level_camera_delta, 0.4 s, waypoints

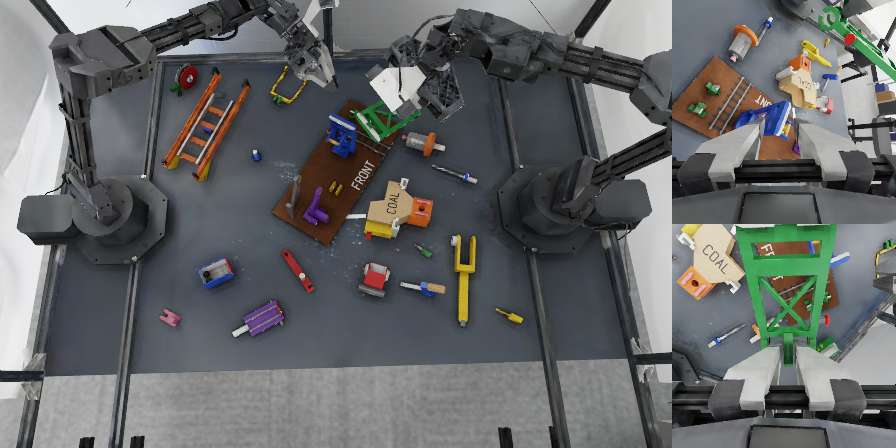R 124 719 465, -22 97 7, -61 -20 76, 10. L -22 783 536, 63 57 -52, -6 -64 -77, 32. Camera 968, -1 95 30, 100 1 0

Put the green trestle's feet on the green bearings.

R500500500500500500490 L519457467465461512499
